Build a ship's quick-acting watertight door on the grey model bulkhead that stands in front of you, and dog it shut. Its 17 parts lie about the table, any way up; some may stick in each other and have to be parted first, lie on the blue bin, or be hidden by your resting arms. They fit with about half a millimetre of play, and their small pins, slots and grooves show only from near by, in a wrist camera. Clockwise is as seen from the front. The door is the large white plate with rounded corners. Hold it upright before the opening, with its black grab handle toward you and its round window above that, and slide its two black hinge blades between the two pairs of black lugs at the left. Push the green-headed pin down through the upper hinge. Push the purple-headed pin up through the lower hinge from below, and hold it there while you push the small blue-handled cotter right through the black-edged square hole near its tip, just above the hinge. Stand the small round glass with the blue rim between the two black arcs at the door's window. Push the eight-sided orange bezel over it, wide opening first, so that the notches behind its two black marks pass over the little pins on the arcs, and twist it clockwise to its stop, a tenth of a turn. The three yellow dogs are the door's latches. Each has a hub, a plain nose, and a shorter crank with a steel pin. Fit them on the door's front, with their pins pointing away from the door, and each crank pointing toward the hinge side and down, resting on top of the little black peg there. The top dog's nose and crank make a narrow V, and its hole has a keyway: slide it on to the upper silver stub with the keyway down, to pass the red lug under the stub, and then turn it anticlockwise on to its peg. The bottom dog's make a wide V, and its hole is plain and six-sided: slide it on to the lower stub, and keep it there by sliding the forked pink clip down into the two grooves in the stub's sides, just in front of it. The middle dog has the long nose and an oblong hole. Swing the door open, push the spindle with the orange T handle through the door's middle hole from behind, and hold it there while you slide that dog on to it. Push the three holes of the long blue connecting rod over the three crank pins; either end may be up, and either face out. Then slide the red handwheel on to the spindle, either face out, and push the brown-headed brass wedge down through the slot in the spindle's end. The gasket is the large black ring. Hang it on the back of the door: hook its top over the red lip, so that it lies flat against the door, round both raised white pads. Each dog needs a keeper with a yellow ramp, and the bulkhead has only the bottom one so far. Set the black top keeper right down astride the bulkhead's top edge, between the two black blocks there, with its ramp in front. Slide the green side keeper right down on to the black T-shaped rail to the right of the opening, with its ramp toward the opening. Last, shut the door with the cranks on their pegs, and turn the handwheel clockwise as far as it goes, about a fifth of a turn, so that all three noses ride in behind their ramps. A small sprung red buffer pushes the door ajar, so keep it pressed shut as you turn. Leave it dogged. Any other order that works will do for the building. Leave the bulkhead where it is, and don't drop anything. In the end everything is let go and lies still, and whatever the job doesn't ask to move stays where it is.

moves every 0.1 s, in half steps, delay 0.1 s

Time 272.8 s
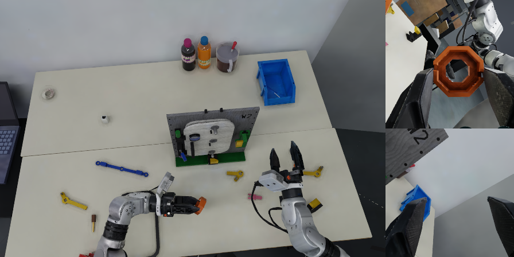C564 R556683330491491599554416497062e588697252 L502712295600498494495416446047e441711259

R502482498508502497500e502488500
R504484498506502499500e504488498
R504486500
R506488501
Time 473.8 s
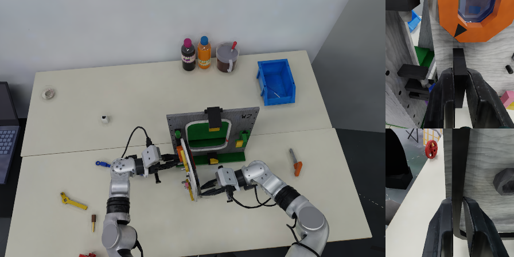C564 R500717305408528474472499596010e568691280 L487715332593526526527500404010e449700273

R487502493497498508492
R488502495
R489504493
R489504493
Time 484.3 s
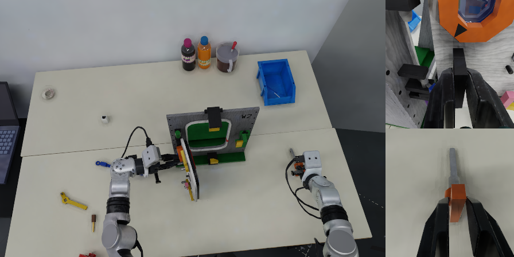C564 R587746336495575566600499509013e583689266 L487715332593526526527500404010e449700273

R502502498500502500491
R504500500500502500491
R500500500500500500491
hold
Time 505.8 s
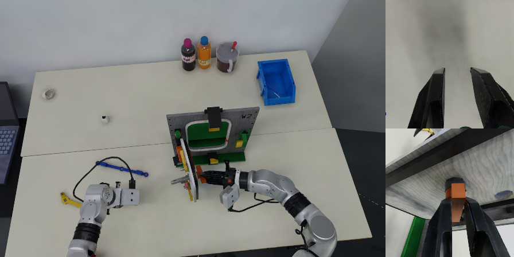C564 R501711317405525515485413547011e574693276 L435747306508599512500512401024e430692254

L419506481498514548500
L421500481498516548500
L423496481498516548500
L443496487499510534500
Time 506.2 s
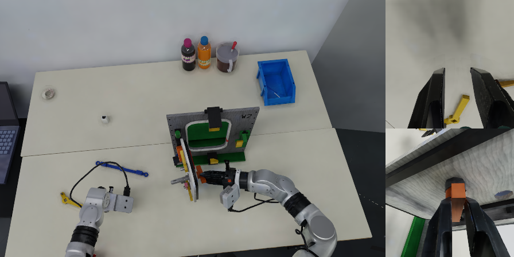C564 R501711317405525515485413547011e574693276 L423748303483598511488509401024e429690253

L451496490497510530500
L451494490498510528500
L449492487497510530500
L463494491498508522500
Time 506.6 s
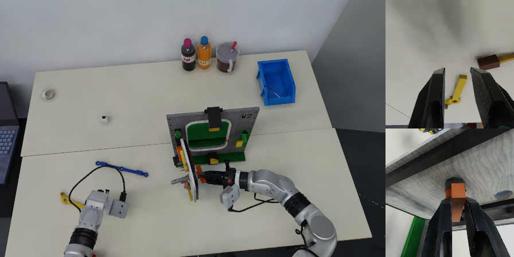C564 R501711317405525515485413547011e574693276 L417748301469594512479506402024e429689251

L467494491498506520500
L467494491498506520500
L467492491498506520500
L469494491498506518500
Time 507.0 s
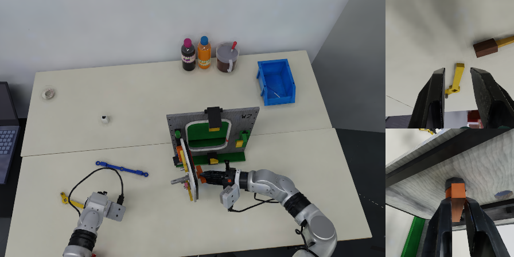C564 R501711317405525515485413547011e574693276 L413747301461591513474503404024e428688250

L467494491498504518500
L469494491498504518500
L473496492497504516500
L477496492499502512500
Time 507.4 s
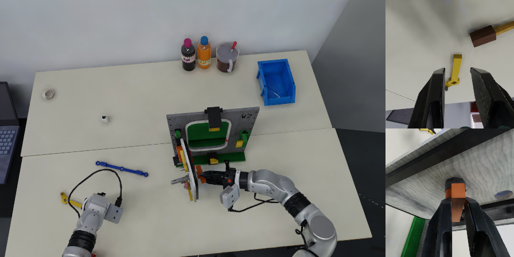C564 R501711317405525515485413547011e574693276 L410746300456588514470500405024e428688250

L481498492499500508500
L484498495
L484498495
L484500495497498506500
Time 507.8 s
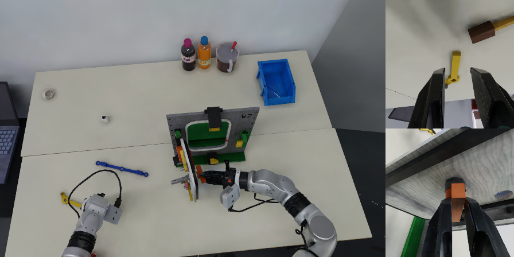C564 R501711317405525515485413547011e574693276 L410746300454588515469500405024e428688250

L484500495
L486500495
L492500497
L496498498
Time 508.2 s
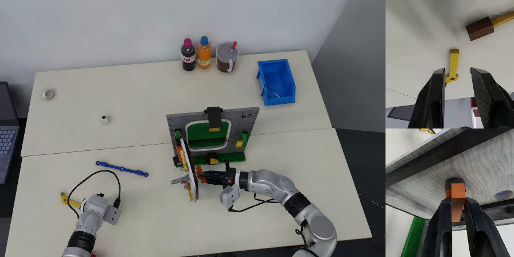C564 R501711317405525515485413547011e574693276 L408746300453587514469499405024e428688249

hold
hold
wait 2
L490518505
L479530508502502502500
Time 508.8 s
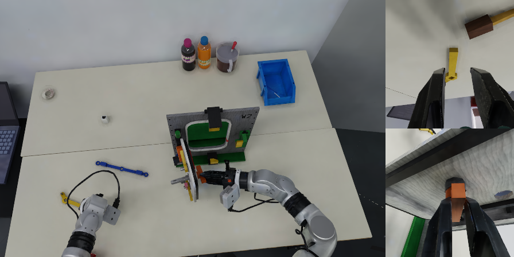C564 R501711317405525515485413547011e574693276 L408746300452587514469499405024e428688250

L473532506
L478528504
L482524504
L486524503
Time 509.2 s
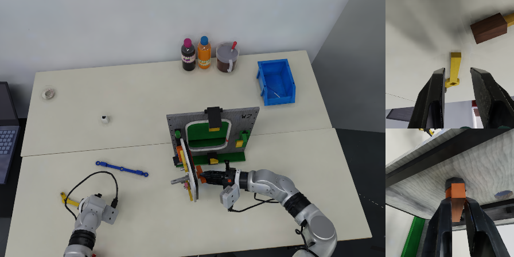C564 R501711317405525515485413547011e574693276 L404751301452586515469499405024e429691251

L486520501
L488518501
L490516499
L490516499
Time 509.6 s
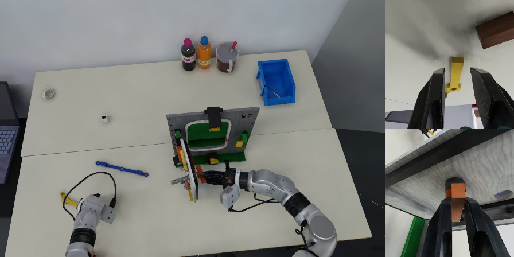C564 R501711317405525515485413547011e574693276 L402754302452586515469499405024e430693253

L490516499
L492514499
L494508497
L498506498
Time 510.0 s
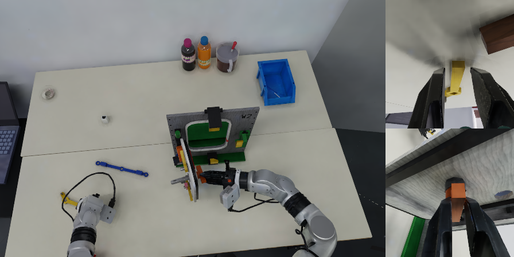C564 R501711317405525515485413547011e574693276 L401756302452586515469499405024e431694254

L500504498
L498504498
L500504498
hold
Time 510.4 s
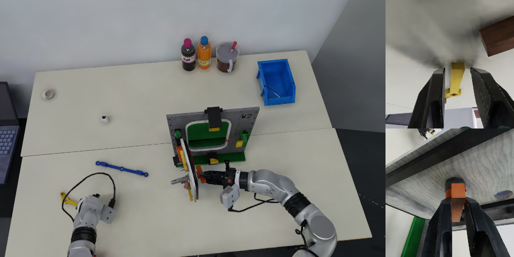C564 R501711317405525515485413547011e574693276 L401756302452586515469499405024e431694254

hold
hold
L500500500500502502475
L500500500500502502475
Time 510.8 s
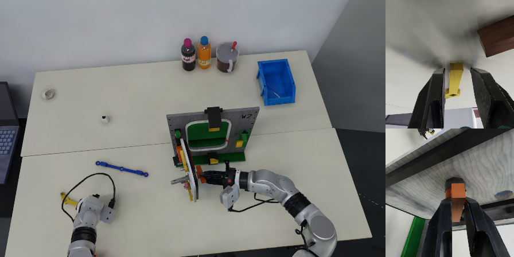C564 R501711317405525515485413547011e574693276 L401757302451586515469499405018e431694254

L502500500500502500488
L500500500500500500489
L500500498500500500489
hold
hold
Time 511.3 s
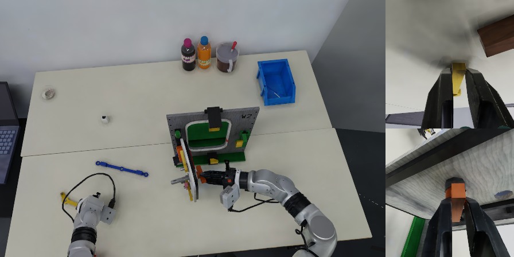C564 R501711317405525515485413547011e574693276 L401757302451586515468499405012e431694254

hold
hold
L498484500
L498470500
L502460502
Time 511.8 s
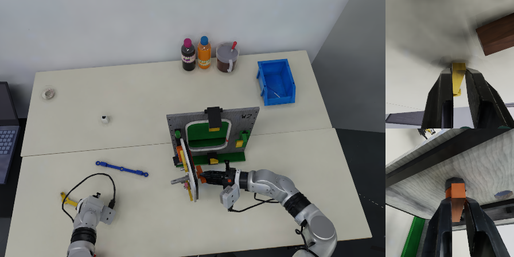C564 R501711317405525515485413547011e574693276 L401755302451586515468498405012e430694254

L505456507
L507470507
L507486507
L505494507
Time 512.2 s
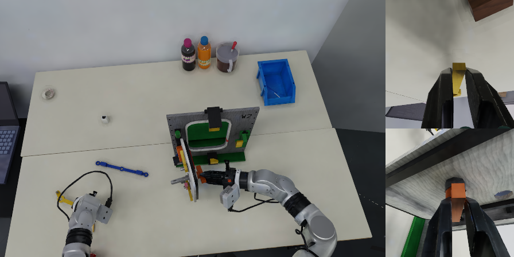C564 R501711317405525515485413547011e574693276 L400750301450585515468498405012e429690252

L505494507
L505496507
L505496507
L502496504
L502496504
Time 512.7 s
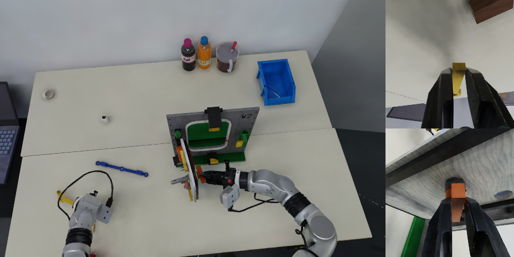C564 R501711317405525515485413547011e574693276 L401749302451586515467498405012e429690252

hold
hold
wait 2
L523504488498512500490
L546510478496524500490
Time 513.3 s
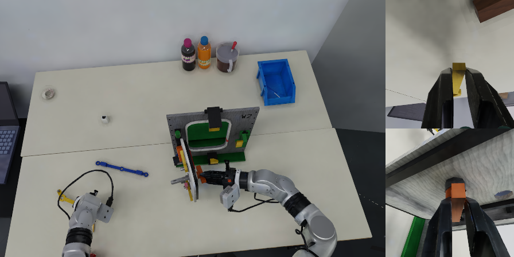C564 R501711317405525515485413547011e574693276 L401749302451586516467499406012e429690252

L573510472496534498490
L586506478498536498490
L568502486500528500490
L568502486500528500490
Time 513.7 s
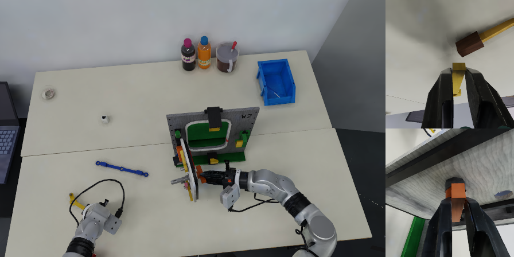C564 R501711317405525515485413547011e574693276 L412750297455587521453498412012e427687246

L570500482502530500490
L568500480500528500490
L574502480500530500490
L576502477500532500490
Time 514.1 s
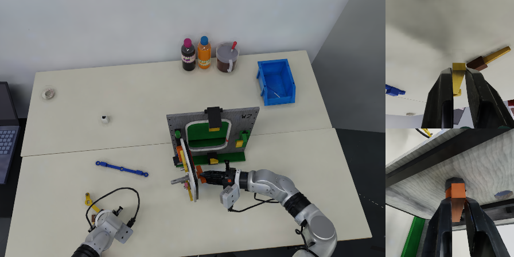C564 R501711317405525515485413547011e574693276 L423749294460587529440499420012e426685243

L564502476500528502490
L568502476500528500490
L573502474500530500490
L566502476500528500490
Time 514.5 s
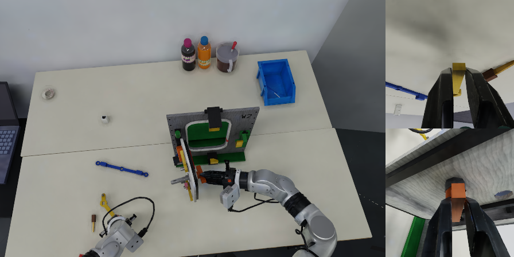C564 R501711317405525515485413547011e574693276 L434749291466587535428500431012e426685242

L562502477500526500490
L558504479498524500490
L556506479498524500490
L546504480498520500490
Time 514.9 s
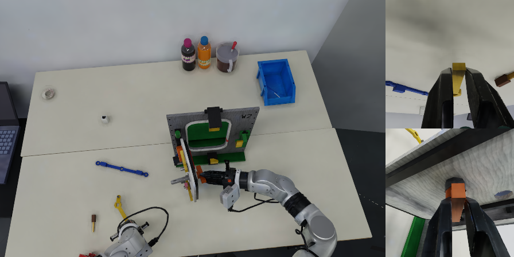C564 R501711317405525515485413547011e574693276 L444748288471587540419500441012e426686242

L538504483498516500490
L529512487498512498490
L521520488498508498490
L515522489498506500490e500526496
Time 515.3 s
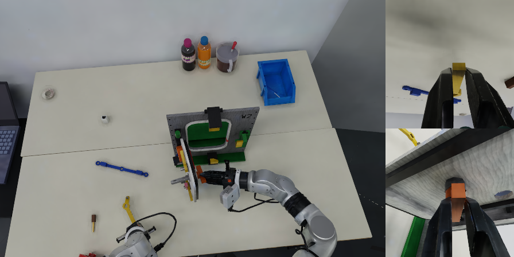C564 R501711317405525515485413547011e574693276 L449749286474587542415500447012e426688243

L513522491
L510518497500506500490
L512514501502508500490
L510512495500506500490
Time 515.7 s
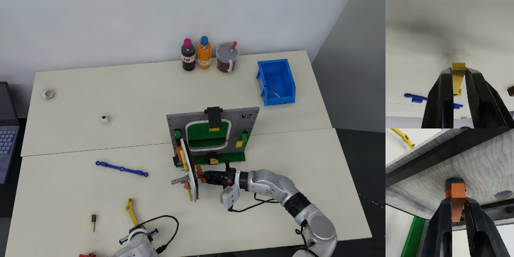C564 R501711317405525515485413547011e574693276 L450752285474587542414499448012e426692243

L509510493
L507508493
L507508493
L507506491
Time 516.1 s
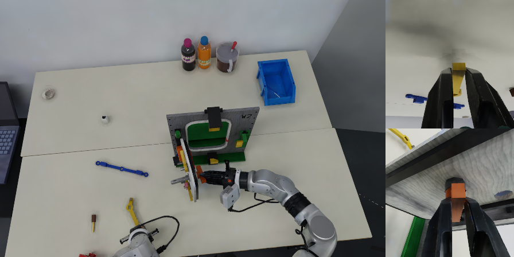C564 R501711317405525515485413547011e574693276 L451753285474587543414499449012e427693243

L507506491
L507504495
L504502496
L504502496
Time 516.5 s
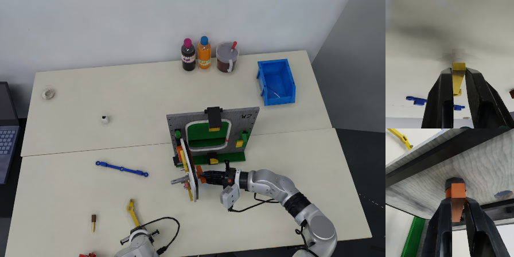C564 R501711317405525515485413547011e574693276 L451753285474587542414499450012e427693243

hold
hold
hold
hold
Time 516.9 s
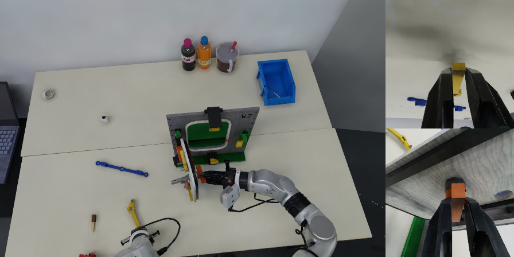C564 R501711317405525515485413547011e574693276 L452753284475587542413499450012e427693243

L500506500
L500512500
L498510502
L496510502
L496514502
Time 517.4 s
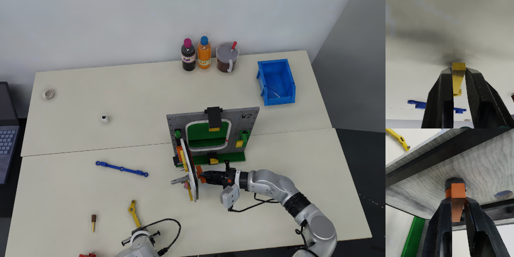C564 R501711317405525515485413547011e574693276 L452755284475587542413499450012e427694243

L496512502
L496506502
L496502500
hold
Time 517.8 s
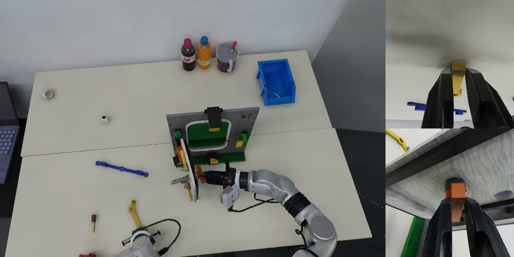C564 R501711317405525515485413547011e574693276 L452756284475587543413500450012e427695243

hold
L496502500
hold
hold
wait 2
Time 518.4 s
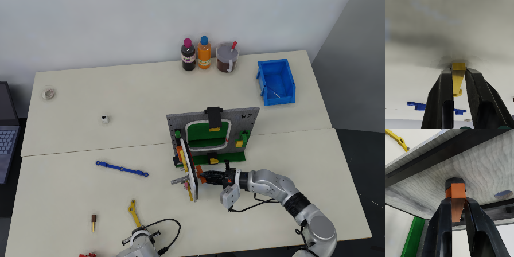C564 R501711317405525515485413547011e574693276 L452756285475587543413500450012e427695243

L500500498500500500519
L500500500500500500519
L500500500500500500515
hold
L505484494
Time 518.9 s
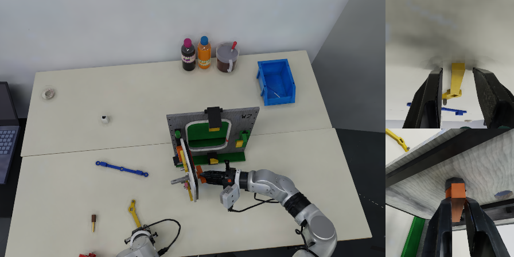C564 R501711317405525515485413547011e574693276 L452756284475587543413499451029e427695243

L509468487
L516456481
L520454482
L515470487
